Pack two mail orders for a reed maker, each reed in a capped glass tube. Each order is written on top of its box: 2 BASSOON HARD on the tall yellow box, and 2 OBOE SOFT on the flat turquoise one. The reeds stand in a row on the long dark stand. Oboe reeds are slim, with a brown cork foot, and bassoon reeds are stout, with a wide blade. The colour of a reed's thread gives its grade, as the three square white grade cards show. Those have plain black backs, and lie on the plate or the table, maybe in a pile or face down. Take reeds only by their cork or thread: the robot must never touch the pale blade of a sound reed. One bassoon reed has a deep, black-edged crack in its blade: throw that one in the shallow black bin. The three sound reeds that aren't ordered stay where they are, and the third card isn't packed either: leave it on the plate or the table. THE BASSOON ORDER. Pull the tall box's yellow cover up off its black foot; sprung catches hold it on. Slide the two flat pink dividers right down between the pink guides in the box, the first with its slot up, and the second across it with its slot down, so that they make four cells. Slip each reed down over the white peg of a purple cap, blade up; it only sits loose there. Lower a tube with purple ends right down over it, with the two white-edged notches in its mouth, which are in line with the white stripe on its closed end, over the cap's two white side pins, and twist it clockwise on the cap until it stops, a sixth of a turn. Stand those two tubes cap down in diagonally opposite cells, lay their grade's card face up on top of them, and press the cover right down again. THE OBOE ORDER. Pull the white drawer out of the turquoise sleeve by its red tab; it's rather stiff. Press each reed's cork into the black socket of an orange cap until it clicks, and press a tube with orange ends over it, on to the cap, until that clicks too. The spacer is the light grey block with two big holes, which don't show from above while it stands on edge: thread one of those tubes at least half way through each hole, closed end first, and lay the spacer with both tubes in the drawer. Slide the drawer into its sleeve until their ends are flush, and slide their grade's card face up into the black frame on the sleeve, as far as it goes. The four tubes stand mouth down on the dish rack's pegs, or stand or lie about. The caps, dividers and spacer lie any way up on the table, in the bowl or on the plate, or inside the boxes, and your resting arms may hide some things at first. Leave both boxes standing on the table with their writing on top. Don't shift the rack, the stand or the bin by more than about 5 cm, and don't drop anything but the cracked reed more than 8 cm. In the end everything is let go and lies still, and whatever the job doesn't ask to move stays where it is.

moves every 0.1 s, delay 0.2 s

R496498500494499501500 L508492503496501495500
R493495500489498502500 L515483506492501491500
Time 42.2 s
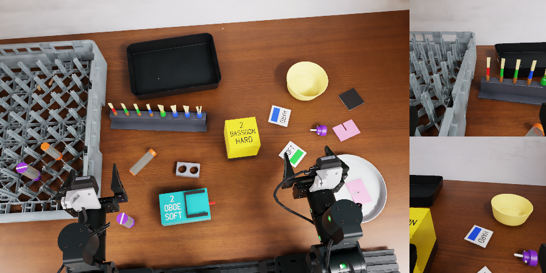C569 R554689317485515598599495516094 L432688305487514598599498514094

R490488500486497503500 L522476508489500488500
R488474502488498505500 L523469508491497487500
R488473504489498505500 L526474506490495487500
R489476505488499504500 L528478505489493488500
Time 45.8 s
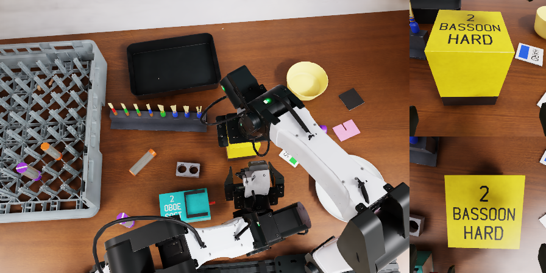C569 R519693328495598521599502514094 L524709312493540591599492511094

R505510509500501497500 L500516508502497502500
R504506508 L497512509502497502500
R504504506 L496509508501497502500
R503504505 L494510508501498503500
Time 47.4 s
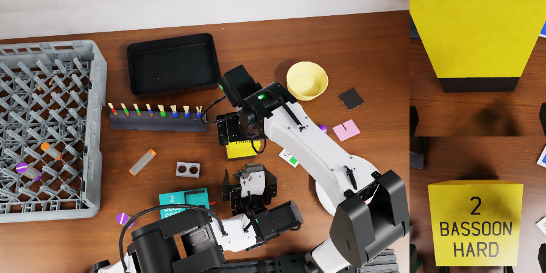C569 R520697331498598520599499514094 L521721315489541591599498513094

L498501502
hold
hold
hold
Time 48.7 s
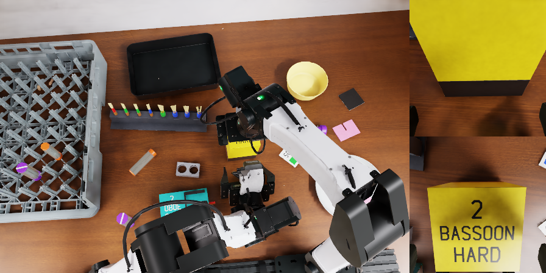C569 R519698331498598521599499514094 L520722318487540591599499514094

R501508501 L507497509
R500508502 L505498510
R501510502 L506499510
R501510502 L506500510
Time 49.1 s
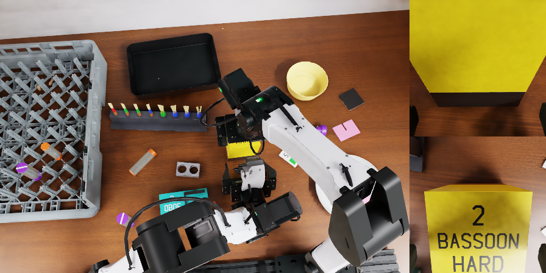C569 R519701332497598521599500514094 L521722320487539591599499515094

R502510502 L506501509
R501509502 L506501509
R501509501 L506502508499502498500
R501508501 L505503507499503499500
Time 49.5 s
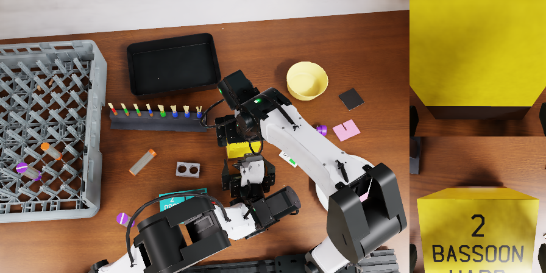C569 R519704333497598521599500514094 L520723323485538591599499516094

R501508501 L504505505498503500500
R501507501 L501508503497503501500
R501507501 L499510502497503501500
R501507501 L498510501497502501500
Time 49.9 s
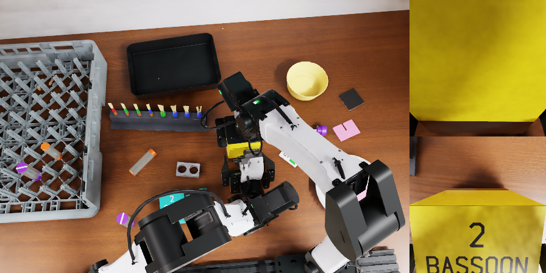C569 R519706333497598521599499514094 L520723326486537592599499516094

R501505501 L498510499497502502500
R501503500 L499510498497502502500
L500508497497503501500
L500506497497502500500
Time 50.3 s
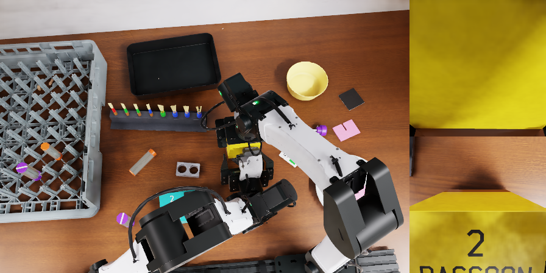C569 R519707333498598521599499514094 L520724327486537592599499516094

L500506497497502500500
L500505497497502500500
L500505498497502500500
L500503498
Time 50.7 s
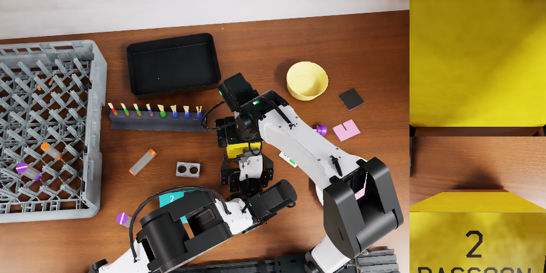C569 R520707333498598521599499514094 L520725327486538591599500515094

hold
hold
L501498500
L500497500
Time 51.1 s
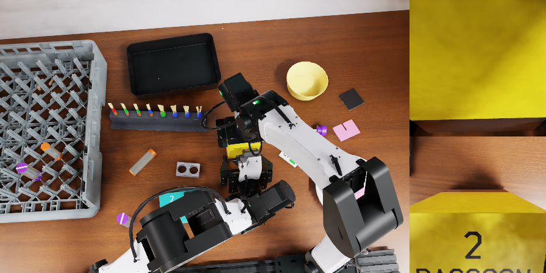C569 R520708333498598521599499514094 L520726326488540591599501513094

L500497501
L501497501
L501497501
L501497501
L501497501
L501497501
L501497501
L501497501
L501497500
L501497500
L501497500
L501497500
L501498500
R500500500500501500460 L501498500501500499460
R500500500500501500460 L501498500501500499460
R500500500500501499460 L500498500501500500460
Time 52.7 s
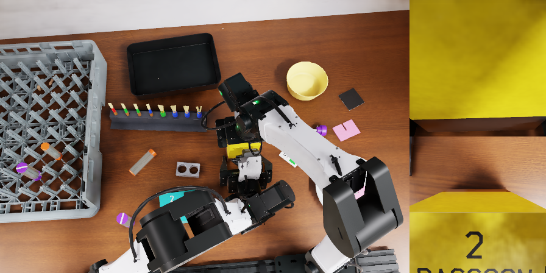C569 R519708333497598521599500514078 L520726326488540591599501513078

R501500500500501499460 L500498500501500500460
R501500500500501499460 L500498501501499499460
L500498500
L500498500
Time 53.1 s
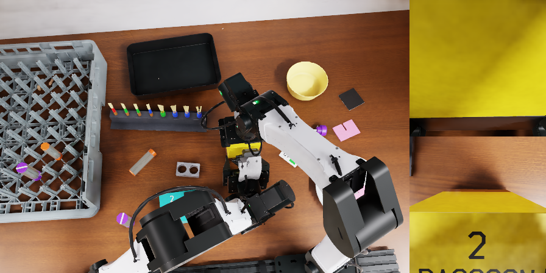C569 R519708333497598521599500514078 L520726326488540591599501513078

L500498500
L500498500
L500498500
hold
L500498501
L500498501
L500498501
L500498500
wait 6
L500498501
R499499501 L499513495496502502490
R498498500500500501490 L498527490490505504490
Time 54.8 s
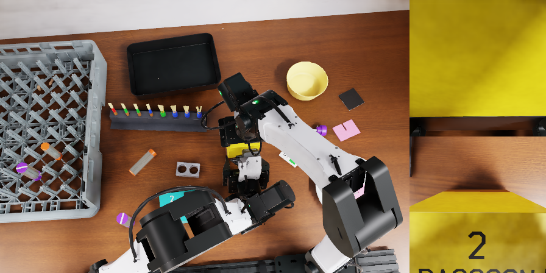C569 R519708333498598521599499514078 L520726326488540591599500513078

R498498500 L498527490490505504490
R497494503502500502490 L496539486486507505490
R496490506504500503490 L495553481481509507490
R495485508506501504490 L495552481481509507490
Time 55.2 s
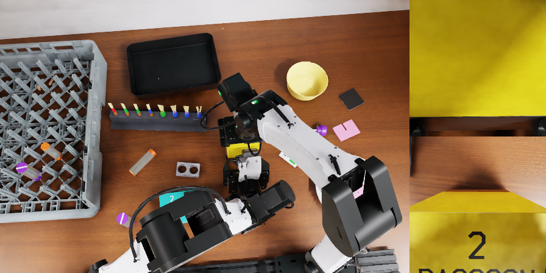C569 R519708333498598521599499514078 L520727326488541591599500514078

R494480511507501504490 L494550482482509507490
R493476513509501505490 L494551482483509507490
R492471515510501506490 L494550482483509508490
R493471515510501506490 L494551481482509508490
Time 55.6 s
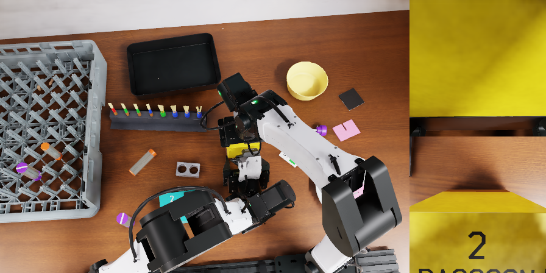C569 R519708333498598521599499514078 L520727326487541590599500514078

R492471515510501506490 L494550482483509508490
R494470510507501505490 L494550482483509507490
R496468504503501503490 L494551482483510508490
R497468502502501503490 L495540486487508506490
R496471503502500503490 L496531489490506505490
R498479500501500503490 L495525491492505505490
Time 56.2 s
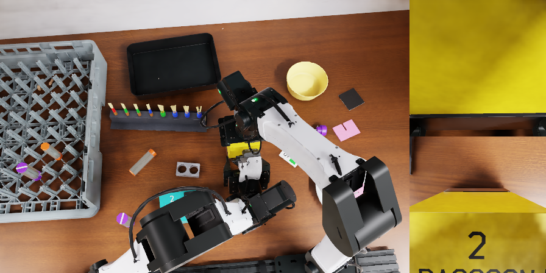C569 R519704333499598519599498514078 L520727326488541590599500514078

R497483501502500503490 L496525491492505505490
R496486501503500504490 L497521493494504504490
R495487501503500504490 L497516495495503504490
R495487501502500505490 L497513496496503503490
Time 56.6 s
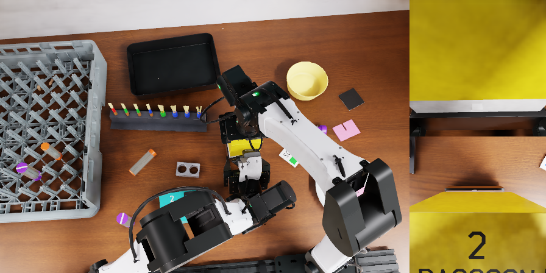C569 R520702333501598519599497513078 L520727326488541590599499514078

R495487501502499505490 L498511497497503503490
R495487501502499505490 L498508498498502503490
R495488501502499504490 L498506499499502504490
R495489500502499504490 L499504499499502503490
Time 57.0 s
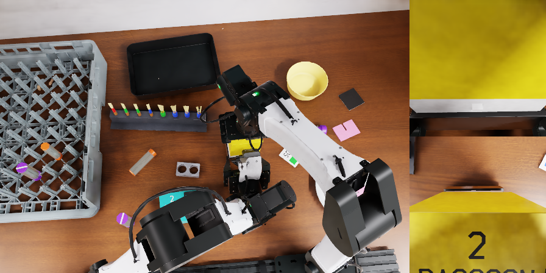C569 R520701333500598519599497513078 L520726326487541591599498515078

R496491500502499504490 L500503500499502503490
R497494499501499503490 L501505499498503503490
R498498498 L501506499497504503490
L502507498497504503490
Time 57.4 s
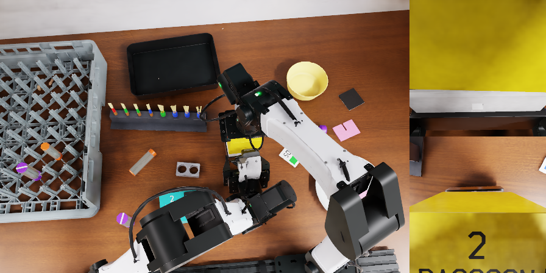C569 R519699333497598521599500513078 L520725326486538591599498517078

L501508498496504504490
L501509498496504504490
L502509498496504504490
L502509498496504504490
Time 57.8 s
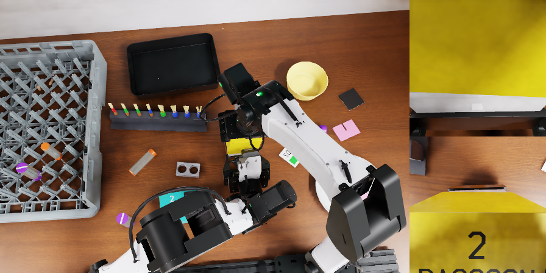C569 R519699333497598520599501514078 L520724326486537592599497517078

L501509498496504503490
L501508498497503502490
L500507498497502501490
L499505499
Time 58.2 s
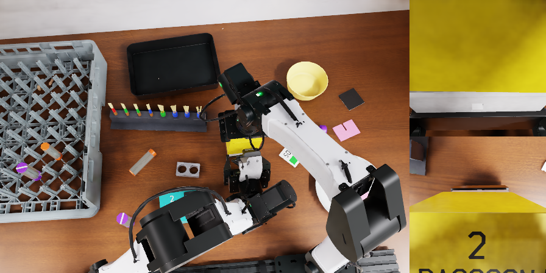C569 R519699333497598520599501514078 L520725326487539591599500514078

L499503500
L498502500
L498501500
L498501500
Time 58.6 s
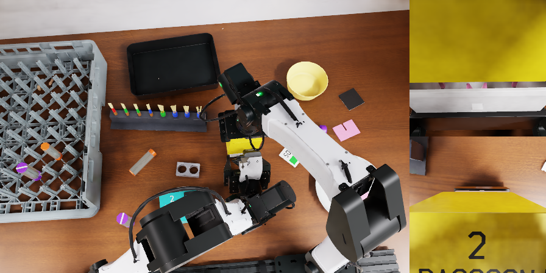C569 R519699333497598520599501514078 L521726326489541591599500513078

L498501500
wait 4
L499500501501499500517
L499500501501499500517
L499500500501500500514
hold
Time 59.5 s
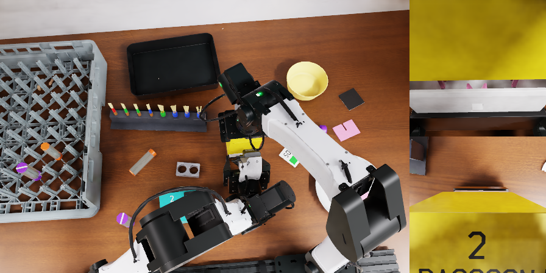C569 R519699333497598520599500514078 L520726326488541591599500513093

hold
hold
R501491500 L503495490
R500482500 L505492479
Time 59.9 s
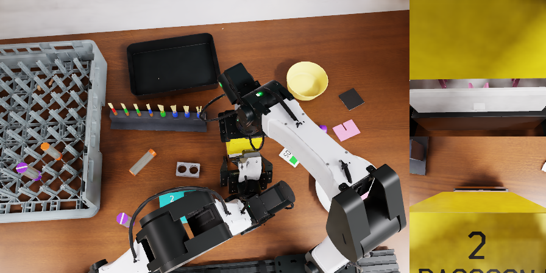C569 R519699333497598520599500514078 L520726326488540591599499513093

R499470502 L505491481
R496462506503500502490 L509490487501501496500
R497469516503499502490 L507493494501501496500
R498480524503497501490 L505492497501500497500
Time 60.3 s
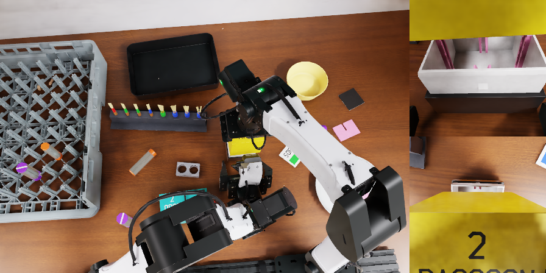C569 R519692332498598518599499514078 L520726322487540591599503513093

R498496534502494500490 L504492497
R498512540499492499490 L505492497
R497518542499490499490 L506493498501501497500
R496513532499492501490 L504495498
